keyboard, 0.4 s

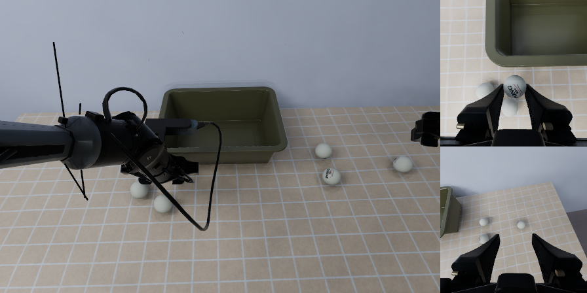R 381 342 345, 11 78 61, 99 0 -16, 66. L -121 458 355, 0 90 44, 100 1 -2, 38. Camera 519, -2 72 69, 100 2 0

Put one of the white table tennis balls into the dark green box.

R> d11 f23 w21 k4 e1 j1 x1 L> d10 r45 w9 e1 x4
